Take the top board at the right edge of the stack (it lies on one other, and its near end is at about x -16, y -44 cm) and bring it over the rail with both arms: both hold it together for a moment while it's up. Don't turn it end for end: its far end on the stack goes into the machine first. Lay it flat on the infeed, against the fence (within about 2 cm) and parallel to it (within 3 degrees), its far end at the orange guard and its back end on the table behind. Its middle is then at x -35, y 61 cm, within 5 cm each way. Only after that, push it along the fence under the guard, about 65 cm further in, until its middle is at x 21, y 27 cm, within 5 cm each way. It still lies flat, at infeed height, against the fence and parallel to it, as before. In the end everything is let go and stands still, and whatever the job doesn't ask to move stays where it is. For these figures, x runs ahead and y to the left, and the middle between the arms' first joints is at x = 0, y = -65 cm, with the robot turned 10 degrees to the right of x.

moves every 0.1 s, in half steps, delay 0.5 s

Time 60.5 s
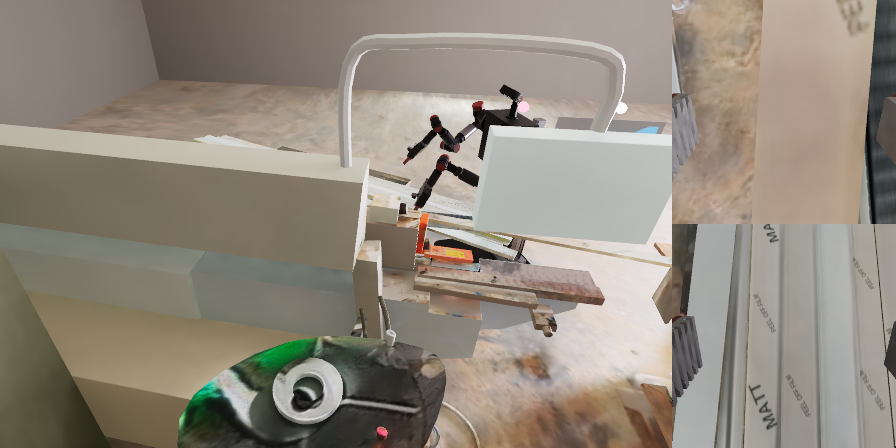C533 R611773844453582531556501583070e686754858 L605788726468593518531493595069e694744700

hold
hold
hold
hold
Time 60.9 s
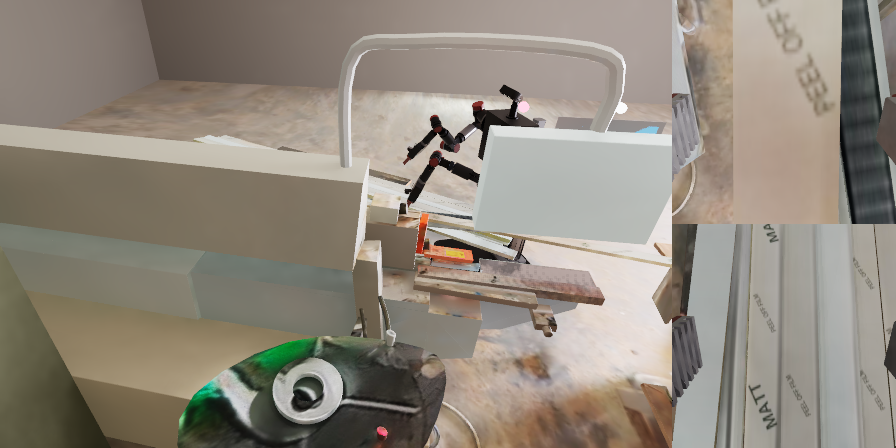C533 R611773844453582531556501583070e686754858 L597787733465593514536499593069e689739709

L496510501
L492518501
L492518499
L494516501
L494516501
L494514501
L498510502
